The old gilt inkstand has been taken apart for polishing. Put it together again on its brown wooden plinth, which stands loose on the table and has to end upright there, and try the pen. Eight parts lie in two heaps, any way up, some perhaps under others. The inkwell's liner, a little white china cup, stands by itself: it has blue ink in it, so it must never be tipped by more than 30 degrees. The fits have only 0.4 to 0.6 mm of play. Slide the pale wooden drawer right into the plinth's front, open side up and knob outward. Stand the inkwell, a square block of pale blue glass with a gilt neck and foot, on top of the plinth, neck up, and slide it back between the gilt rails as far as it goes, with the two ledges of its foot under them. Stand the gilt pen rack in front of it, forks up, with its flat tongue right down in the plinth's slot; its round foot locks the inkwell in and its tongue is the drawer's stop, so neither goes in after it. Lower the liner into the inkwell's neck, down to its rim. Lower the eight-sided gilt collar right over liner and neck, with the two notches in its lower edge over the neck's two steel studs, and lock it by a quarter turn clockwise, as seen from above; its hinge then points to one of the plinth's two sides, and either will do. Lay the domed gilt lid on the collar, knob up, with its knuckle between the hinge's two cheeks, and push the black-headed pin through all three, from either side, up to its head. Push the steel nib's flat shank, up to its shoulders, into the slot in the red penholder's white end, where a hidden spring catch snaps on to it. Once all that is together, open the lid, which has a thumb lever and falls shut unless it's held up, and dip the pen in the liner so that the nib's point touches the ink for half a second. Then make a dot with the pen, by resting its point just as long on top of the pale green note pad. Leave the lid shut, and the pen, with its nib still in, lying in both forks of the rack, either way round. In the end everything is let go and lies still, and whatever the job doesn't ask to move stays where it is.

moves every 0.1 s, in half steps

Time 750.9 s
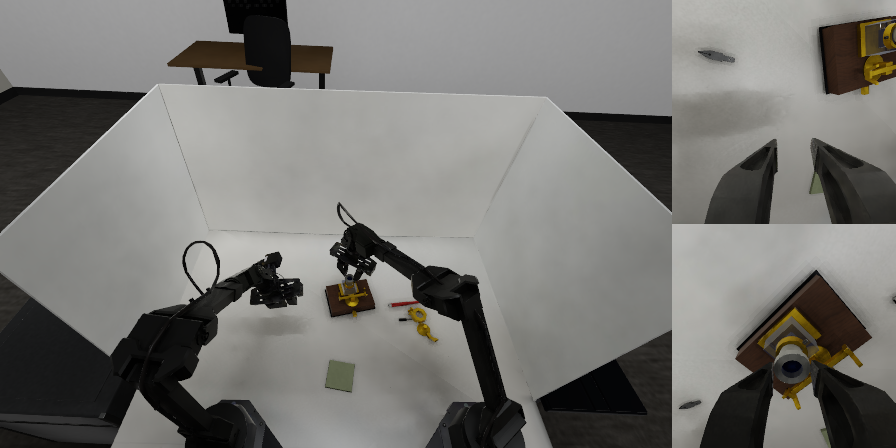C546 R521713392499600501584501447033 L476706363534593517594466500027

R498498493
R495498495
R497500495
R497500497
R498500499
R501500498
R501500498
R501500496
R504500495
R502500494
R500502494
R499502496
R499506498
R499504498
R499504498
R499506496
R497506495
R499504498
R499506496
R499506496
R499506496
R499504498
R499504498
R499506496
R499506496
R499506496
R500504494
R500502494
R498500493
R498500491
R498496491
R498496491
R496498491
R496498493
R495498495
R497498497
R499500496
R499500498
R501500496
R504500495
R502502494
R500500492
R500502494
R498506493
R498504493
R498506493
R498504493
R498506493
R498506493
R498506493
R498506493
R498504493
R498506493
R498506493
R498504493
R498504493
R498504493
R498492493
R498480493
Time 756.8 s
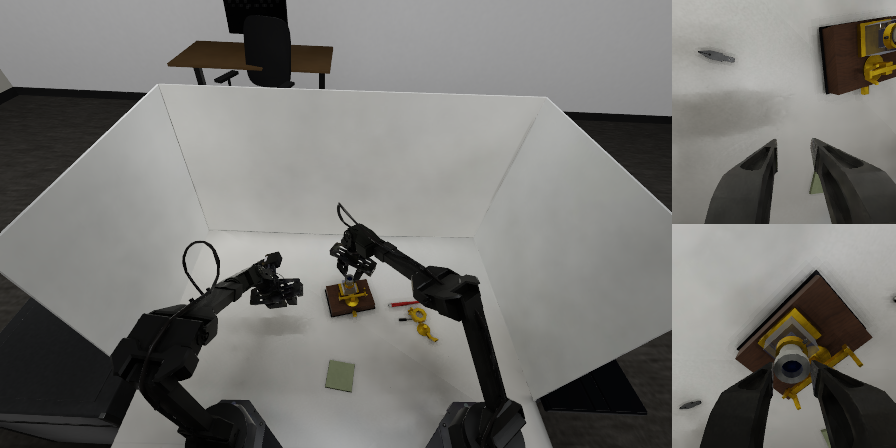C546 R521713392499600501584501446033 L476706363534593517594466500027

R499484496
R497486497
R496486499
R496486499
R496486499
